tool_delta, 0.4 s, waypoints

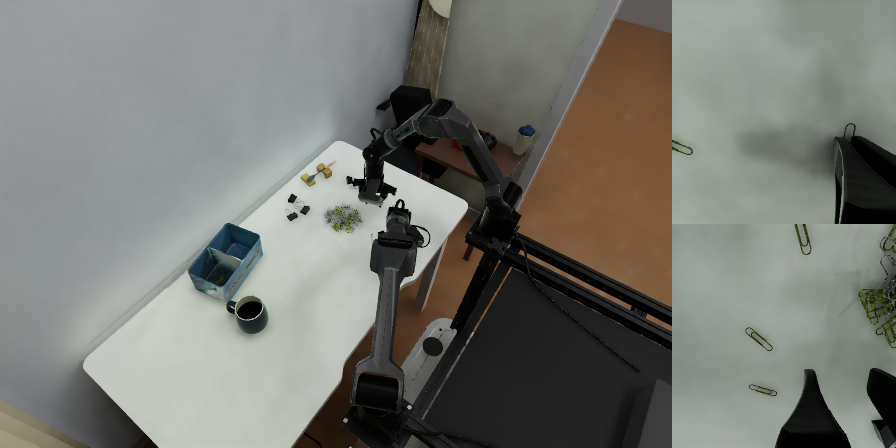R 131 1067 983, 4 100 -1, -94 4 35, 42. L 172 1107 759, 0 100 -1, 42 -1 -91, 5. Camera 1120, 0 77 64, 100 0 0

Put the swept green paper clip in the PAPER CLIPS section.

R500500500500500500499 L443489465500501501495
